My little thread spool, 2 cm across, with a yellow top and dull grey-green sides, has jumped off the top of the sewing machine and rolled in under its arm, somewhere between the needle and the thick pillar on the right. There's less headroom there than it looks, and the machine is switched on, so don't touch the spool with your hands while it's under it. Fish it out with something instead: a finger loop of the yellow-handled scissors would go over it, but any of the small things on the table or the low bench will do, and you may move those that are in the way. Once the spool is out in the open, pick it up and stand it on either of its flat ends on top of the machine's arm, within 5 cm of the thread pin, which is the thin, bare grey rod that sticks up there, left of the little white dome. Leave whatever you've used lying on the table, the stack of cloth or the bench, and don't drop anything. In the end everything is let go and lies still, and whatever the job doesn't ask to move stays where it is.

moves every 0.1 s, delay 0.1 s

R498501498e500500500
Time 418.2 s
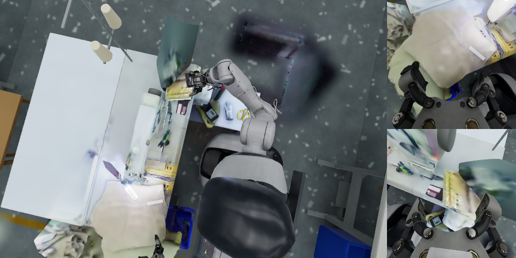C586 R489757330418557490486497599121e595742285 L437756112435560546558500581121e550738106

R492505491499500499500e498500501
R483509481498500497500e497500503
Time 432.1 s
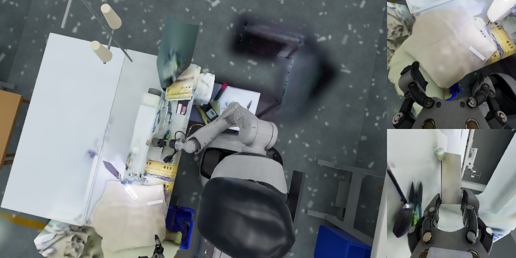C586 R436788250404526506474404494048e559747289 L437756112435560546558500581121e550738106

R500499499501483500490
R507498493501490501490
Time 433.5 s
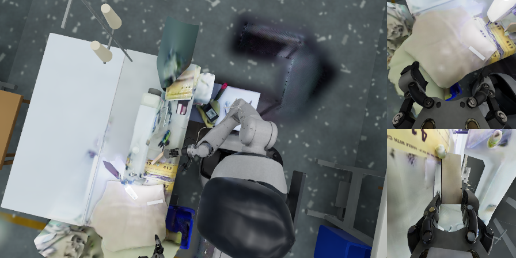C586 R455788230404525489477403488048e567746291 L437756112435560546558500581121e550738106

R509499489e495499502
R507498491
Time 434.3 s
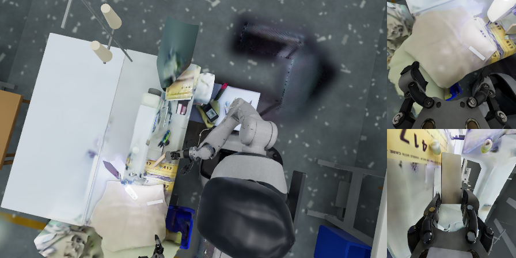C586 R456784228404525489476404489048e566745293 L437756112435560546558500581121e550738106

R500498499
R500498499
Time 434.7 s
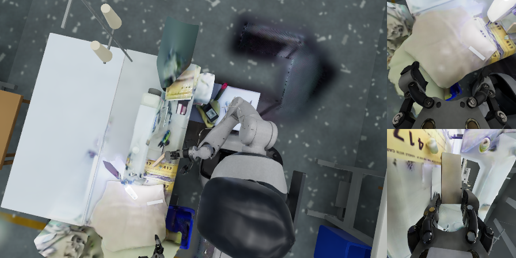C586 R456784228404525488476403489048e565745294 L437756112435560546558500581121e550738106

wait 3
R500502500494503497490
R500503499487506495490
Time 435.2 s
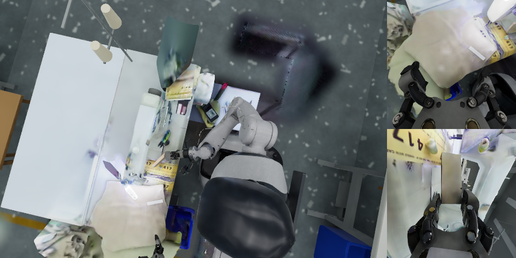C586 R456784228404526488475404491048e565745294 L437756112435560546558500581121e550738106

R500502498484507495490
R500503497484507494490
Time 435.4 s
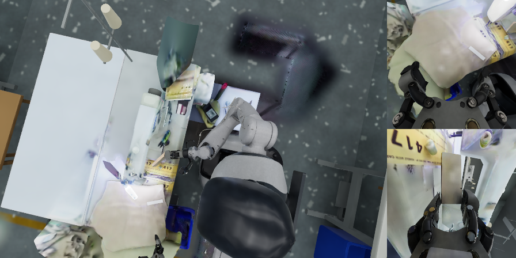C586 R456785228405528490471404502048e566745293 L437756112435560546558500581121e550738106

R500503498484507494490
R500502497483507495490
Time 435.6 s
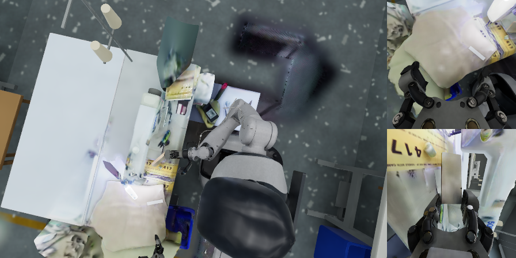C586 R456786228406532492467407517048e567746290 L437756112435560546558500581121e550738106

R501503497483507495490
R501503497484507494490
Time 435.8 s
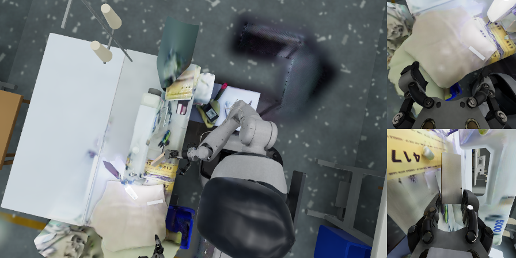C586 R456787228407535493465411530048e569747289 L437756112435560546558500581121e550738106

R500503497484507494490
R500502497483507495490
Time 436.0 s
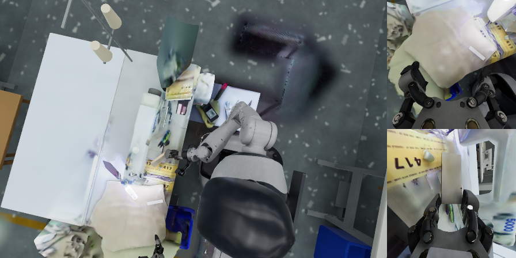C586 R456788228408539494462417542048e570748287 L437756112435560546558500581121e550738106

R500502497483507495490
R500503498484507494490
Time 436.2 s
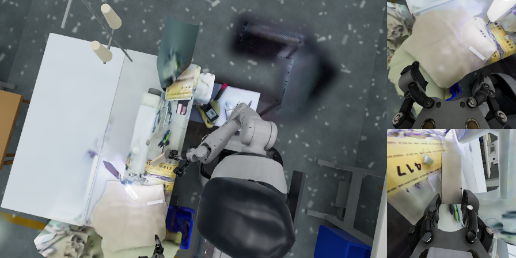C586 R456788228409541493462423551048e570748286 L437756112435560546558500581121e550738106

R500503498484507494490
R500502498484508495490
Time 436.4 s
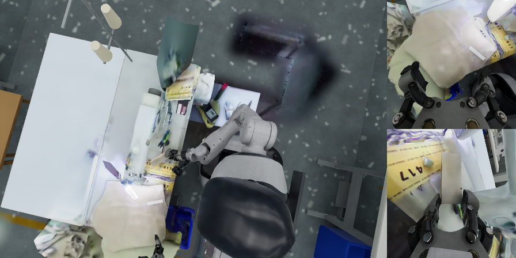C586 R456789227411545493461433564048e572749284 L437756112435560546558500581121e550738106

R500502497484508495490
R500502497483507494490
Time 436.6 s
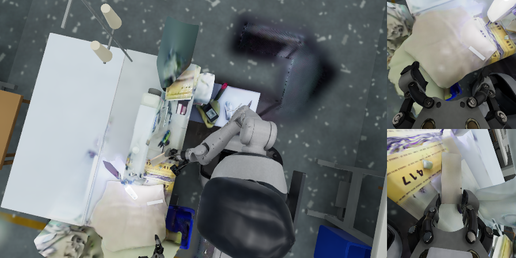C586 R456790227412547493463440571048e572749282 L437756112435560546558500581121e550738106

R500502498483507495490
R499502499484508495490
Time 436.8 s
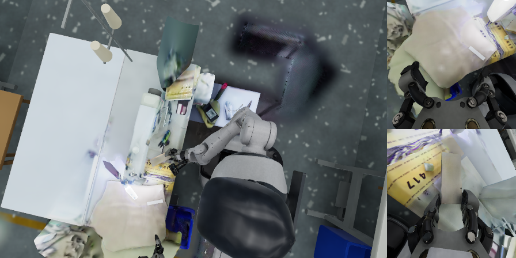C586 R456791227414550491465454581048e574750280 L437756112435560546558500581121e550738106

R500504498484507494490
R500504498483507495490
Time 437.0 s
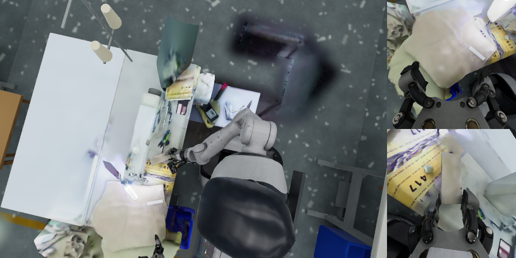C586 R456792226416553489467465588048e575750279 L437756112435560546558500581121e550738106

R500507499484508495490
R500510499484508494490
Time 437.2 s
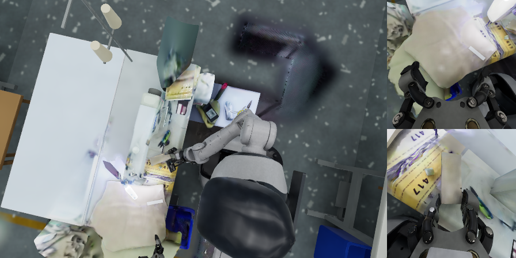C586 R456792226417554488470474592048e576751277 L437756112435560546558500581121e550738106

R500513499485507494490
R500515501486507495490
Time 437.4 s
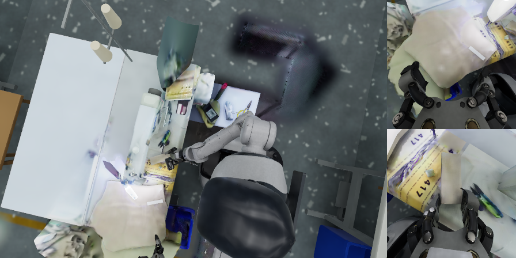C586 R456794226418556486474486596048e577751275 L437756112435560546558500581121e550738106

R501513500491504497490
R501511500497502498490
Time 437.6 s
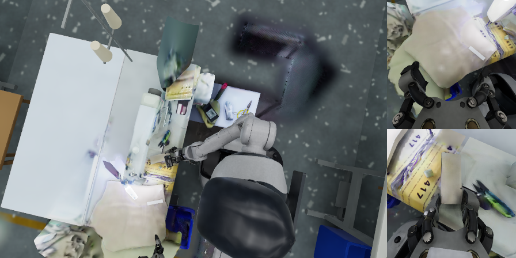C586 R456797226419557484478496598048e577751273 L437756112435560546558500581121e550738106

R500506500499501499516
R500503499500500500516
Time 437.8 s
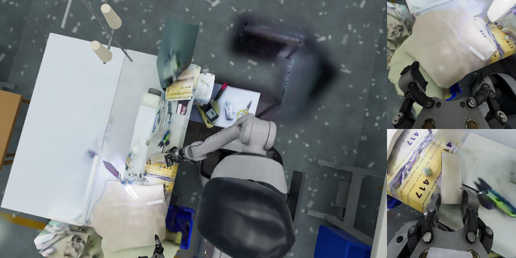C586 R456799226420558484478497598048e578751273 L437756112435560546558500581121e550738106

R500501500500500500513
hold
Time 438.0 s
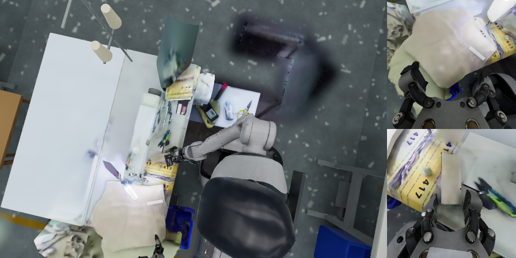C586 R456799226420557484479497598060e578751272 L437756112435560546558500581121e550738106

hold
hold
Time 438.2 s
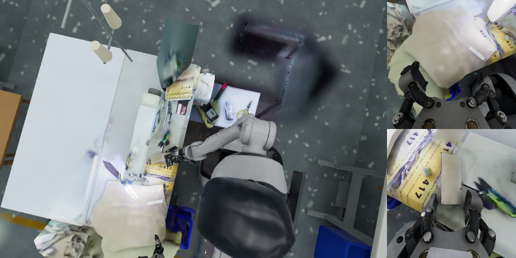C586 R456799226420557484479497598061e578751272 L437756112435560546558500581121e550738106

hold
R503486500
R506470500
R503475501
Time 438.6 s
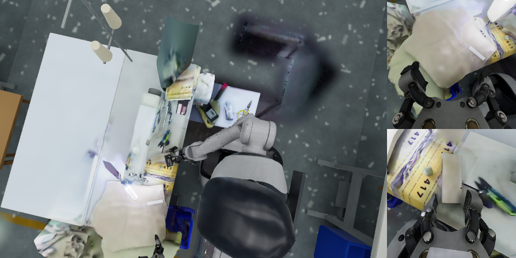C586 R457796226420558484479497598061e578751273 L437756112435560546558500581121e550738106

R501491501
R501501502
